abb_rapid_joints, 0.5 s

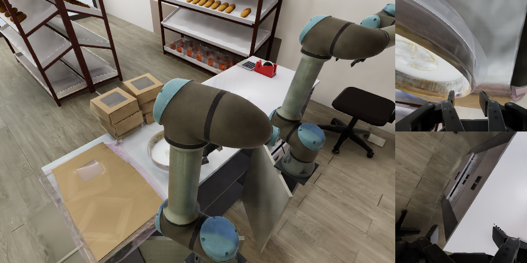R joints -10 -81 85 -95 -72 -39, 113 -891 689, 31 -6 -95, 83 50 24, 88. L joints 17 -79 121 -86 -55 -163, 354 117 482, 37 73 -57, -93 34 -18, 45. Camera -142 542 1275, 51 -52 -68, -71 -70 0
T_ROB_R: MoveAbsJ [-10.2,-81.5,85.5,-94.9,-71.8,-39.3], vmax, fine, tool0;
T_ROB_R: g_MoveTo 87.6;
T_ROB_L: MoveAbsJ [16.6,-79.0,120.9,-85.7,-55.3,-163.4], vmax, fine, tool0;
T_ROB_L: g_MoveTo 44.5;

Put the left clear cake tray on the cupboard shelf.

T_ROB_L: MoveAbsJ [16.2,-76.9,123.1,-90.2,-55.3,-163.3], vmax, fine, tool0;
T_ROB_L: g_MoveTo 3.6;
